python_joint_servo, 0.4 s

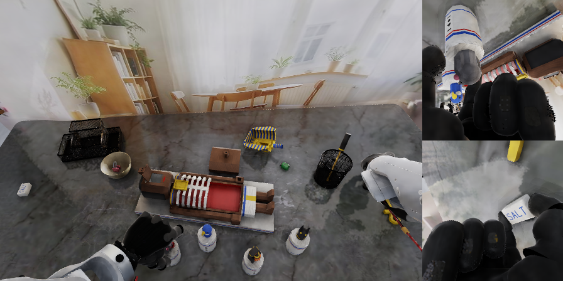R joints -33 -39 -4 -56 -31 24 15, 520 -528 15, -8 -12 -99, -82 58 0, 37, tips -21 -125 218, -5 -166 202, -6 -114 116, 1 -118 100, 4 -112 83. L joints 57 -25 1 -124 55 36 0, 301 94 86, -7 -33 -94, 97 -25 1, 44, tips -24 141 198, -15 190 192, -14 134 98, -5 130 90, 3 129 80. Camera 93 -19 711, 66 1 -75, -1 -100 -2
right.servo_j([-0.583, -0.673, -0.075, -0.973, -0.541, 0.410, 0.268])
right.gripper.move(0.037)
right.move_thumb(-0.021, -0.125, 0.218)
right.move_index(-0.005, -0.166, 0.202)
right.move_middle(-0.006, -0.114, 0.116)
right.move_ring(0.001, -0.118, 0.100)
right.move_little(0.004, -0.112, 0.083)
left.servo_j([0.995, -0.442, 0.017, -2.166, 0.968, 0.622, -0.006])
left.gripper.move(0.044)
left.move_thumb(-0.024, 0.141, 0.198)
left.move_index(-0.015, 0.190, 0.192)
left.move_middle(-0.014, 0.134, 0.098)
left.move_ring(-0.005, 0.130, 0.090)
left.move_little(0.003, 0.129, 0.080)

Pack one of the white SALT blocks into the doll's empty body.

right.servo_j([-0.567, -0.649, -0.075, -1.010, -0.544, 0.411, 0.291])
right.gripper.move(0.000)
left.servo_j([0.962, -0.391, -0.003, -2.259, 0.965, 0.619, -0.070])
left.gripper.move(0.046)
left.move_index(-0.014, 0.189, 0.192)
